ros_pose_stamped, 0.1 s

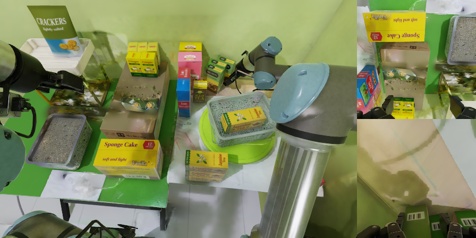R 785 -162 32, 27 35 -90, -79 61 1, 56. L 375 360 419, 45 0 -89, 0 100 0, 87. Camera 73 37 771, 53 6 -85, 5 -100 -4
right_pose: {position: {x: 0.7846, y: -0.1621, z: 0.0322}, orientation: {x: -0.427, y: 0.875, z: 0.103, w: 0.204}}
right_gripper: {position: 0.0560}
left_pose: {position: {x: 0.3755, y: 0.3602, z: 0.4193}, orientation: {x: 0.000, y: 0.973, z: 0.001, w: 0.230}}
left_gripper: {position: 0.0873}

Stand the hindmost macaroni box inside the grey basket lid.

right_pose: {position: {x: 0.7797, y: -0.1592, z: 0.0334}, orientation: {x: -0.448, y: 0.868, z: 0.102, w: 0.191}}
right_gripper: {position: 0.0346}
